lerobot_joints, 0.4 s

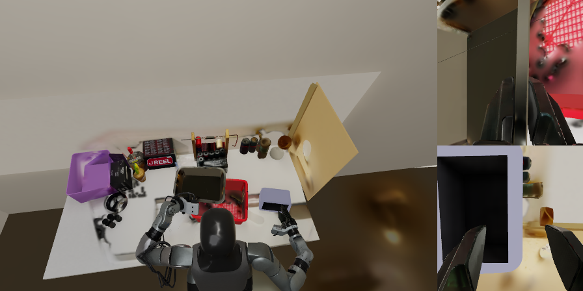R joints 18 -35 -36 9 -52 -55 -6, 217 -308 116, 95 26 -19, 20 -3 98, 53. L joints -20 61 -1 -35 -3 12 -60, 263 94 160, 42 -69 -59, -77 8 -63, 9. Camera -113 28 1227, 54 -3 -84, -3 -100 2
{"right_j1.pos": 17.5, "right_j2.pos": -34.8, "right_j3.pos": -35.8, "right_j4.pos": 9.1, "right_j5.pos": -52.3, "right_j6.pos": -54.7, "right_j7.pos": -6.4, "right_grip.pos": 65, "left_j1.pos": -20.0, "left_j2.pos": 60.9, "left_j3.pos": -1.0, "left_j4.pos": -34.8, "left_j5.pos": -3.1, "left_j6.pos": 12.4, "left_j7.pos": -59.6, "left_grip.pos": 11}

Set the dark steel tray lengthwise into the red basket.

{"right_j1.pos": 17.5, "right_j2.pos": -34.8, "right_j3.pos": -35.8, "right_j4.pos": 9.1, "right_j5.pos": -52.3, "right_j6.pos": -54.7, "right_j7.pos": -6.4, "right_grip.pos": 65, "left_j1.pos": -28.7, "left_j2.pos": 59.9, "left_j3.pos": -10.1, "left_j4.pos": -38.3, "left_j5.pos": -0.3, "left_j6.pos": 20.4, "left_j7.pos": -60.0, "left_grip.pos": 0}
